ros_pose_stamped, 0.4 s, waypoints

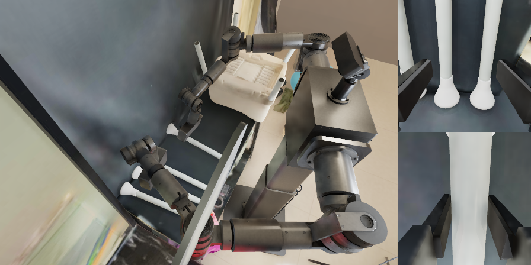R 544 -90 55, 22 -5 -97, -37 -93 -4, 26. L 601 228 156, 8 0 -100, 17 99 1, 53. Camera 337 602 1076, 11 -58 -80, -98 -20 0
right_pose: {position: {x: 0.5439, y: -0.0900, z: 0.0547}, orientation: {x: 0.975, y: -0.189, z: 0.114, w: 0.002}}
right_gripper: {position: 0.0258}
left_pose: {position: {x: 0.6015, y: 0.2282, z: 0.1561}, orientation: {x: 0.086, y: 0.996, z: 0.003, w: 0.039}}
left_gripper: {position: 0.0534}

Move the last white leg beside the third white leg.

right_pose: {position: {x: 0.5683, y: -0.0053, z: 0.0413}, orientation: {x: 0.979, y: -0.159, z: 0.128, w: -0.024}}
right_gripper: {position: 0.0000}
left_pose: {position: {x: 0.6001, y: 0.2288, z: 0.1537}, orientation: {x: 0.086, y: 0.996, z: 0.004, w: 0.038}}
left_gripper: {position: 0.0538}
